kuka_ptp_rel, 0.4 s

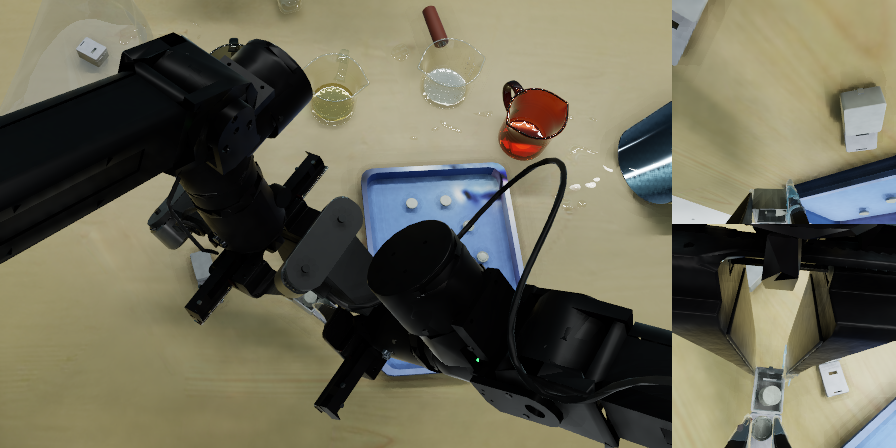R joints 56 78 39 -8 1 -1, 204 -9 72, 38 56 -74, 83 -56 0, 10. L joints -38 109 79 -59 26 -93, 229 23 49, -26 -35 -90, 82 -57 -1, 17. Camera 2 12 711, 40 -4 -92, 0 -100 4

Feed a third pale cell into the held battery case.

R: PTP_REL {A1 -0.36, A2 4.37, A3 0.72, A4 3.60, A5 -0.21, A6 -0.22}
R: GRIP(4.9)
L: GRIP(7.3)
